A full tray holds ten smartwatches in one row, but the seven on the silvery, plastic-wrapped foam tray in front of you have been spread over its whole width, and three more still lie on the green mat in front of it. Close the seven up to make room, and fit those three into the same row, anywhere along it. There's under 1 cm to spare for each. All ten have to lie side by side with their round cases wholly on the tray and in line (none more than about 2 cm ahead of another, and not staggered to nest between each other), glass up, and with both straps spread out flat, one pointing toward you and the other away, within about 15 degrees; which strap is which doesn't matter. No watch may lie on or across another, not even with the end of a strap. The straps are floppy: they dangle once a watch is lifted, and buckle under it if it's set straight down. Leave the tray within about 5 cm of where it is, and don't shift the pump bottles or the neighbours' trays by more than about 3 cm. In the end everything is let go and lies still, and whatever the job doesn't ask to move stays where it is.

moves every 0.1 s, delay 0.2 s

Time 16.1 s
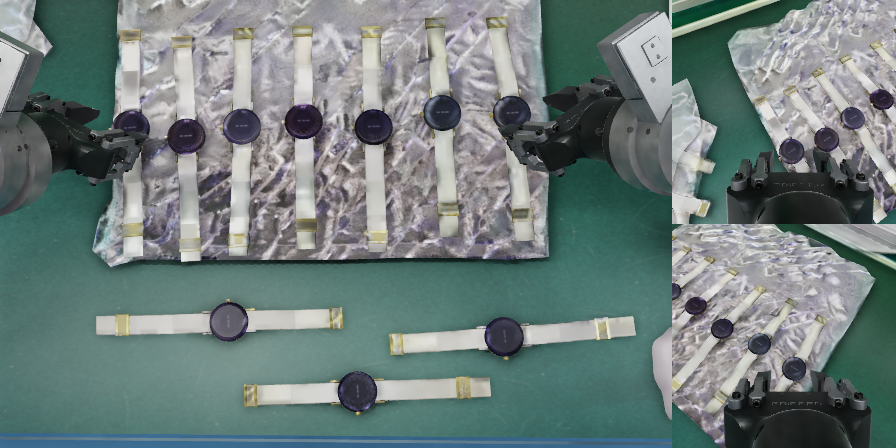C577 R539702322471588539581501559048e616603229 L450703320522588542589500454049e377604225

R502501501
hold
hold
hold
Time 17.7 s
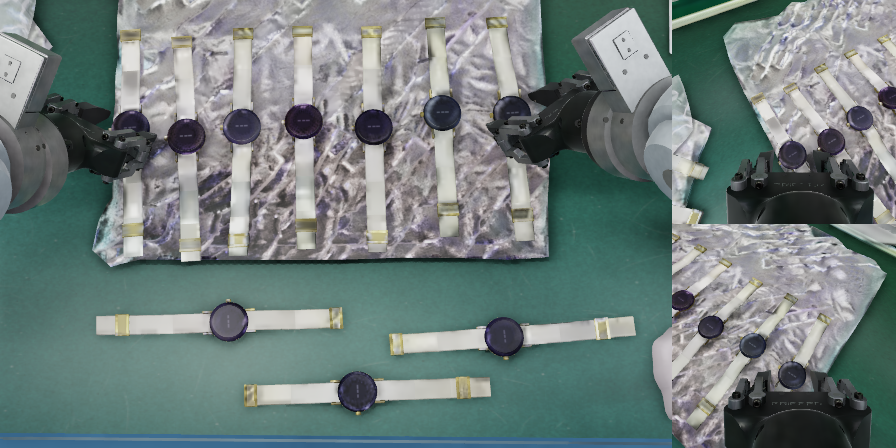C577 R537709325471588538580500560048e610601236 L451709322522588542589500454049e380600231

R499502499499500500474e495487508 L501502500500500500474e503488507
R499502499499500500474e494484509 L501501500500500500474e504485509
R504498501500502499483 L502498501500502501482
R506498499500505499488 L506497502500502500488
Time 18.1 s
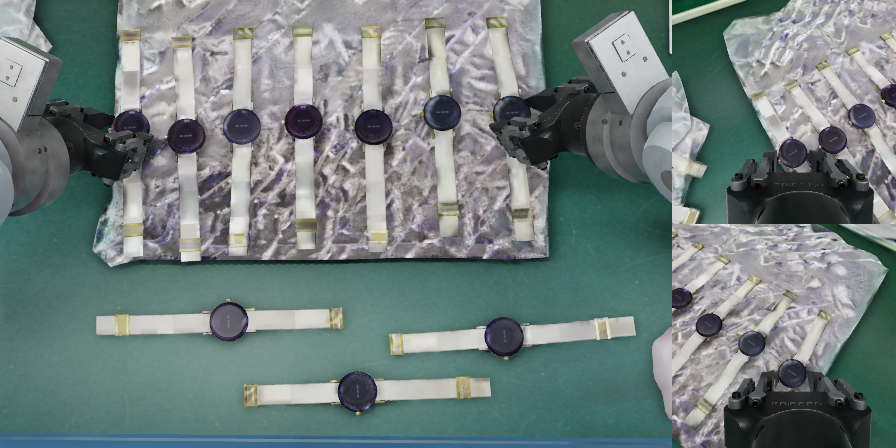C577 R537711325471588537580501559038e609599237 L451710322522588542589500454038e381598232

R505500497500505500488 L508499502500502500488
R503502496500503501488e499488504 L507500503500503500488e507486511
R501502497e497488506 L503500502e506486510
R502501499 L498499503
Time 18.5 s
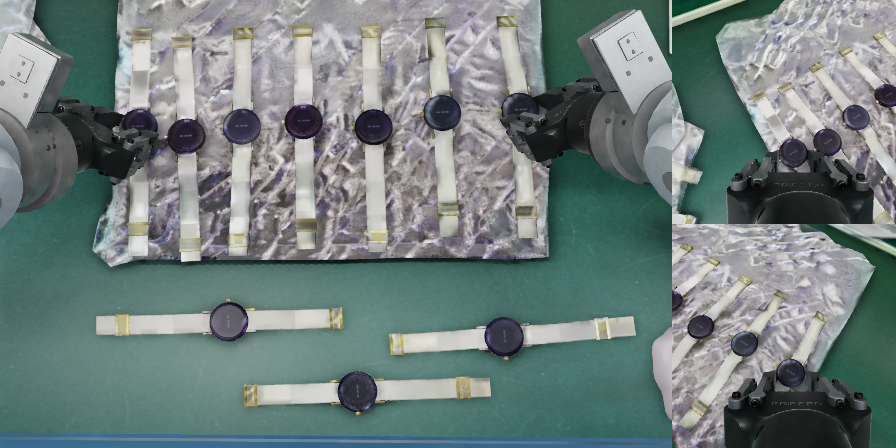C577 R539710325474588540584500555036e610597237 L454710322523588541587500451036e382597234

L497500501
hold
hold
R499499499500500500514 L499499501501499500514
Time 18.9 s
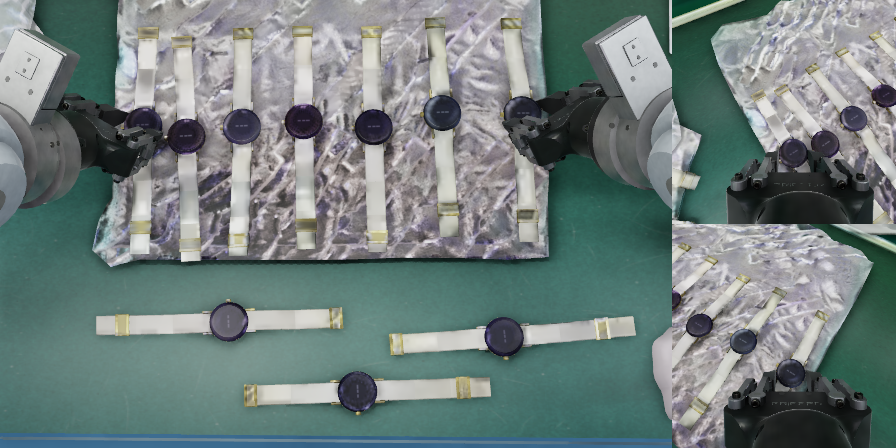C577 R540710325474588540584500554036e609595238 L454710322523588541587500450036e383595235

R499498500500500500505 L500498501500499500505
R500490500 L501490499
R500483500e500481503 L500483500e498482501
R488482500500500500507e494481508 L507484498501500499505e500482504
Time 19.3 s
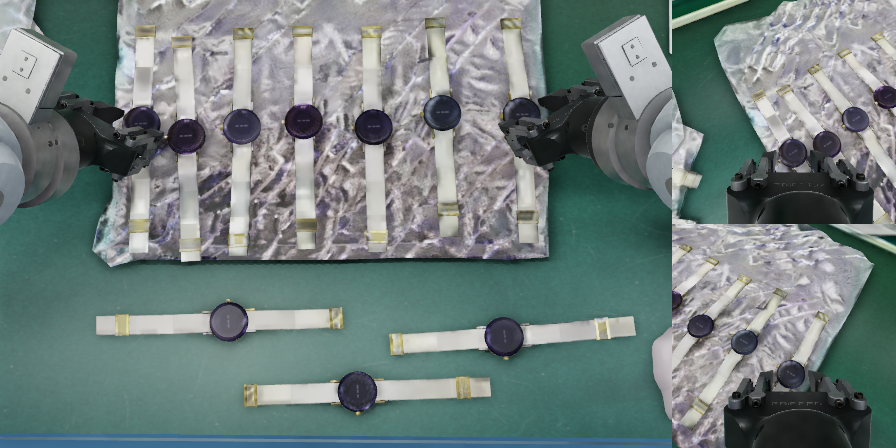C577 R540710325474588540584500555042e609594238 L454709322523589541587500451042e383593236

R476485500500499499508 L513490496501499500506
R462495496499498500506 L521499490
R458502497 L526501490500498500500
R468507497 L520503493
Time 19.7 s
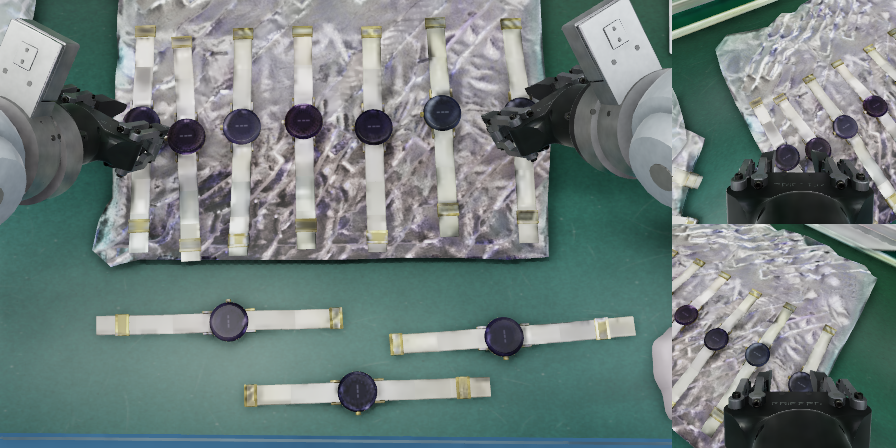C577 R533704325474588539584500555047e607589241 L457704322522588542588500452045e384589237

R482509497 L513504495500499499500e508496508
R496506500e491495506 L504503499e505493506
R499503500e494493505
R502500501
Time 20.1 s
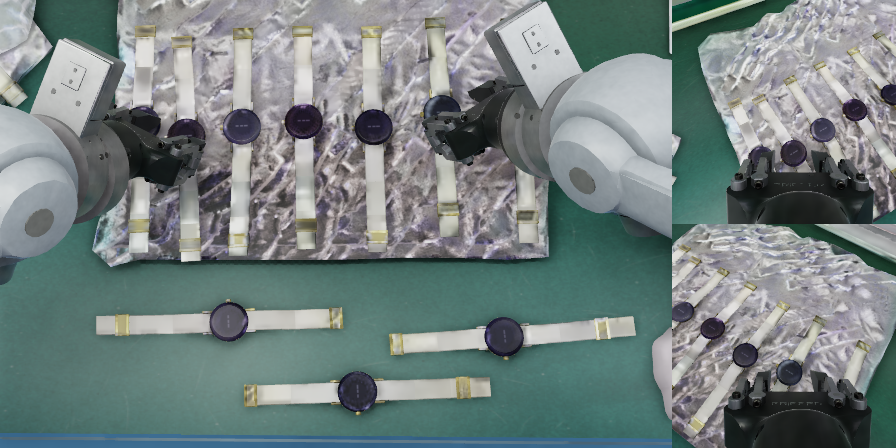C577 R522706324474588539583501555048e601591245 L464705319522588542589500454046e387589239

hold
hold
hold
hold
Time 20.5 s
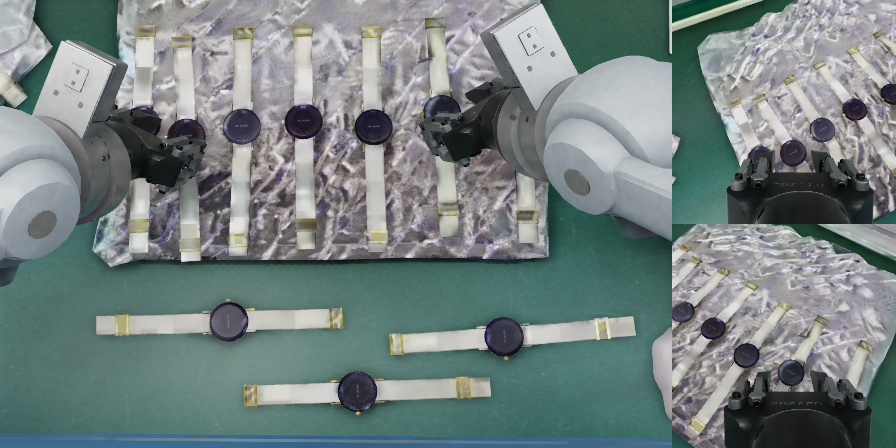C577 R522706324474588539583500555048e599590246 L464705319522588542589500454046e387589240

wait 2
R499506502 L501506501
R497512504 L502512503
R498514501 L500513502
R500512499 L497510502
R501507499e493494504 L498506501e505497504
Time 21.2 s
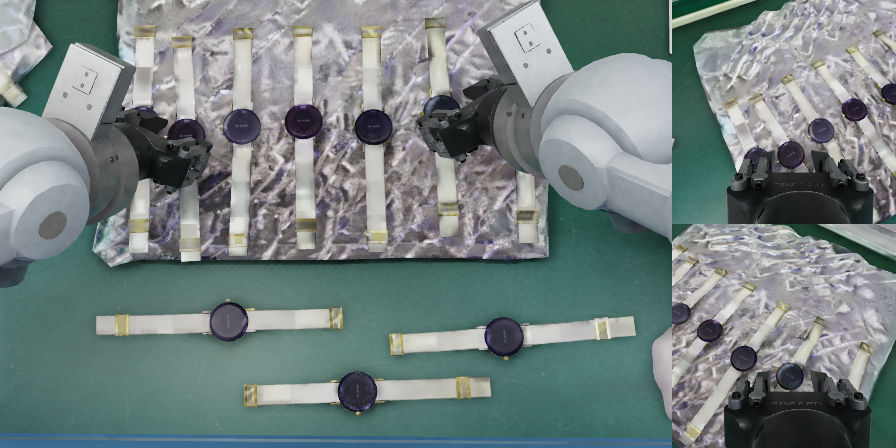C577 R521708326474588539583500555048e598591247 L465708320522588542589500454046e389590241

R501504499e493491505 L498504500e505494505
R501500500501499499474 L498500501500500501477
R501500500501499499474 L498499502500499501477
R507499499500500499483 L499499505500501500484
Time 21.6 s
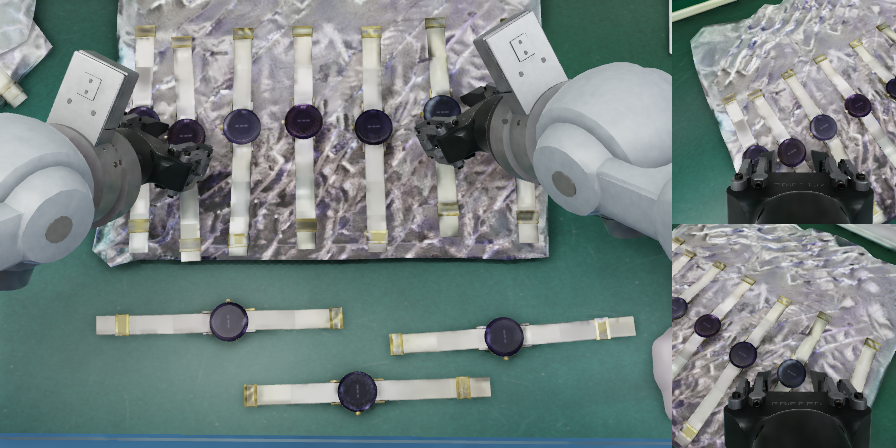C577 R521711326474588539583501555044e596590248 L464710320522588542589500454042e390589242

R513498498500500500488 L498498508500503500488
R519499498500501500488 L496499509500503500488
R520500498500501500488e508491496 L496500508500502500488
R514501498e504492498 L496501505e505493505
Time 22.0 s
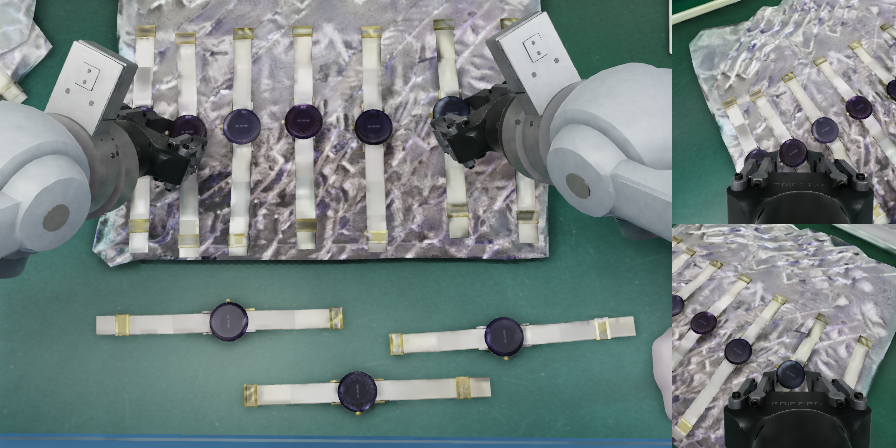C577 R525710325474588539583500555035e598589247 L464710321523588541588499452036e391588243

R511501499 L498500503e506491505
R505501499 L499500502
hold
hold
